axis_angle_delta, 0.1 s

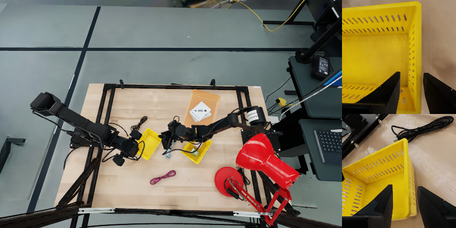R 9 74 69, 18 86 -49, 73 -44 -51, 21. L -85 211 69, -8 -43 -90, -84 52 -17, 22. Camera -262 14 928, 42 1 -91, 2 -100 0

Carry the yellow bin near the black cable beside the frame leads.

right position: -0.1 -0.4 1.4; rotation: 0.83 -0.33 0.46 0.1; gripper: 3.8
left position: 0.1 0.2 1.4; rotation: 0.65 0.73 -0.21 0.1; gripper: 3.8
